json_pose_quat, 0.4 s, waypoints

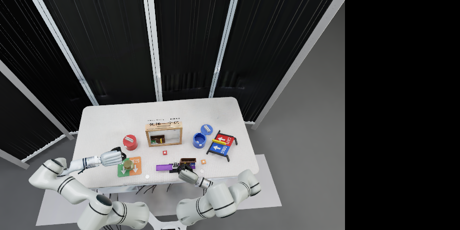R 284 -126 64, 79 9 -61, 3 98 19, 7, tips -13 100 102, -31 110 130, -29 87 77, -41 86 60, -60 81 54. L 346 248 163, 51 -11 -85, -20 -98 0, 19, tips 16 95 109, 41 112 136, 36 84 80, 49 85 63, 64 81 53. Camera -121 -46 1233, 55 -2 -83, -6 -100 -1
{"right": {"position": [0.284, -0.126, 0.064], "rotation": [0.434, 0.056, 0.896, 0.077], "gripper": 0.007, "thumb": [-0.013, 0.100, 0.102], "index": [-0.031, 0.110, 0.130], "middle": [-0.029, 0.087, 0.077], "ring": [-0.041, 0.086, 0.060], "little": [-0.060, 0.081, 0.054]}, "left": {"position": [0.346, 0.248, 0.163], "rotation": [0.028, 0.957, -0.098, 0.271], "gripper": 0.019, "thumb": [0.016, 0.095, 0.109], "index": [0.041, 0.112, 0.136], "middle": [0.036, 0.084, 0.080], "ring": [0.049, 0.085, 0.063], "little": [0.064, 0.081, 0.053]}}

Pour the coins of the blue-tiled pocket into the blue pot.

{"right": {"position": [0.318, -0.163, 0.092], "rotation": [0.443, 0.018, 0.896, 0.029], "gripper": 0.000, "little": [-0.060, 0.081, 0.055]}, "left": {"rotation": [0.028, 0.957, -0.099, 0.271], "gripper": 0.018}}
